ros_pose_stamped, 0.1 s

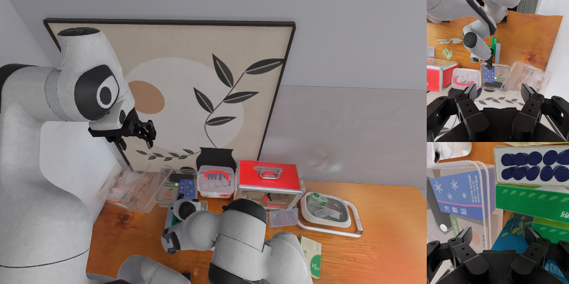R 361 208 101, 43 26 -87, -90 9 -42, 85. L 322 251 681, 1 0 -100, 0 100 0, 72. Camera -76 32 1139, 65 -3 -76, -6 -100 -1
right_pose: {position: {x: 0.3611, y: 0.2081, z: 0.1014}, orientation: {x: -0.671, y: 0.695, z: -0.058, w: 0.250}}
right_gripper: {position: 0.0848}
left_pose: {position: {x: 0.3218, y: 0.2508, z: 0.6809}, orientation: {x: -0.001, y: 1.000, z: -0.002, w: 0.007}}
left_gripper: {position: 0.0715}

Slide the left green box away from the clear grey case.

right_pose: {position: {x: 0.3331, y: 0.2083, z: 0.0993}, orientation: {x: -0.672, y: 0.693, z: -0.035, w: 0.258}}
right_gripper: {position: 0.0850}
left_pose: {position: {x: 0.3218, y: 0.2508, z: 0.6808}, orientation: {x: -0.002, y: 1.000, z: -0.002, w: 0.007}}
left_gripper: {position: 0.0716}
